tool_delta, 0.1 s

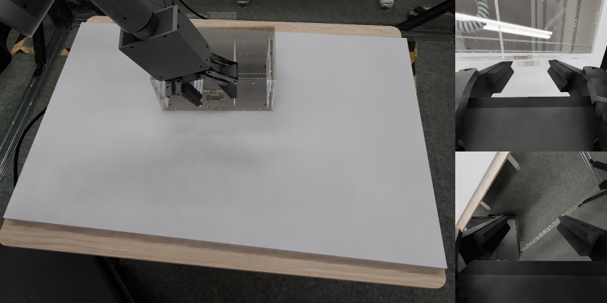R 108 229 -218, -1 100 0, 63 0 -78, 74. L -46 482 355, 35 93 14, 94 -35 -4, 58. Camera 566, -4 90 44, 100 5 0

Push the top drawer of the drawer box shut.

R500500500 L509500501500500500501
